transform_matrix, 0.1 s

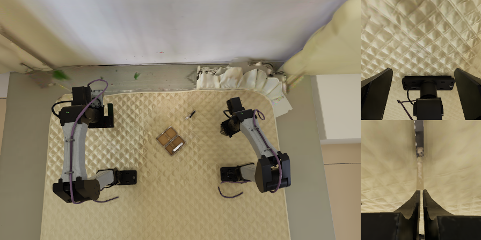R 210 -232 53, -2 1 -100, -90 -43 2, 4. L 242 329 185, 18 0 -98, -1 -100 0, 86. Camera 70 -11 1111, 19 -1 -98, -3 -100 0
right matrix: 0.425 -0.905 -0.022 0.210 -0.905 -0.426 0.009 -0.232 -0.017 0.016 -1.000 0.053; gripper: 0.004
left matrix: 0.984 -0.006 0.178 0.242 -0.006 -1.000 -0.002 0.329 0.178 0.001 -0.984 0.185; gripper: 0.086

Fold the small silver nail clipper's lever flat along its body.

right matrix: 0.433 -0.901 -0.011 0.216 -0.901 -0.433 0.007 -0.240 -0.011 0.007 -1.000 0.053
left matrix: 0.984 -0.005 0.179 0.242 -0.005 -1.000 -0.002 0.329 0.179 0.001 -0.984 0.185; gripper: 0.087
